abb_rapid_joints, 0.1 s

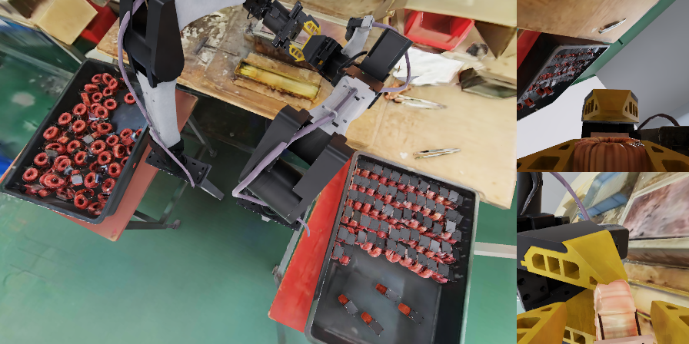R joints -15 82 56 -13 -63 12, 374 -116 229, 57 77 -27, 42 -56 -72, 54. L joints -17 115 100 -49 67 -77, 382 -103 224, -9 -93 -36, 72 -31 62, 36. Camera -77 -168 654, 23 12 -96, 41 -91 -1
T_ROB_R: MoveAbsJ [-15.3,82.2,56.1,-12.6,-63.3,12.3], vmax, fine, tool0;
T_ROB_R: g_MoveTo 54.4;
T_ROB_L: MoveAbsJ [-16.7,114.7,99.7,-49.1,66.8,-76.6], vmax, fine, tool0;
T_ROB_L: g_MoveTo 35.8;

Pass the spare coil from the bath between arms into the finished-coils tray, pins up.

T_ROB_R: MoveAbsJ [-15.2,82.3,56.0,-12.4,-63.5,12.4], vmax, fine, tool0;
T_ROB_R: g_MoveTo 54.3;
T_ROB_L: MoveAbsJ [-16.4,114.0,99.2,-47.8,68.7,-76.6], vmax, fine, tool0;
T_ROB_L: g_MoveTo 0.0;
